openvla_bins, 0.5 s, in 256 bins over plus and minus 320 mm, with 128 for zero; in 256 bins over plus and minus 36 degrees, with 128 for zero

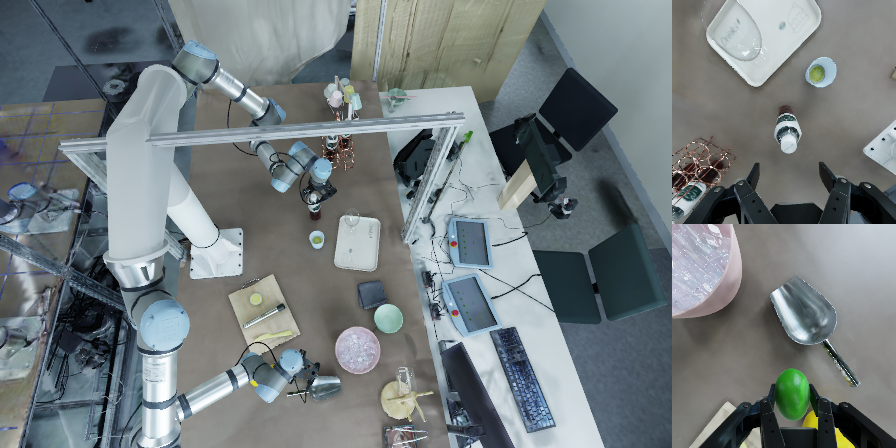R -164 627 1577, 0 46 89, -40 81 -42, 53. L -114 -162 1785, -19 23 95, -76 58 -29, 88. Camera 1770, 0 -46 -89

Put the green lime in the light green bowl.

170 88 119 128 128 128 104 128 128 128 128 128 128 255
